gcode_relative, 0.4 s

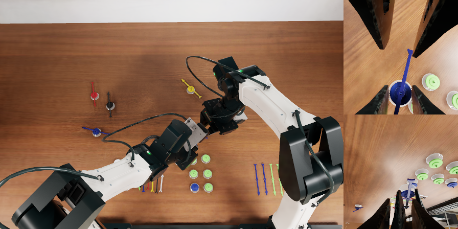R 290 -64 94, -21 41 -89, -89 -45 1, 23. L 257 -25 61, 40 -51 -76, -76 -64 3, 24. Camera 9 28 897, 38 1 -92, 0 -100 -1

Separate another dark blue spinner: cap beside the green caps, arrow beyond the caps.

T1 G91 G1 X-0.7 Y-0.1 Z0.0 A0.0 B0.0 C0.0 S23.6
T2 G91 G1 X-0.4 Y0.3 Z-1.5 A0.1 B0.2 C-0.1 S0.0
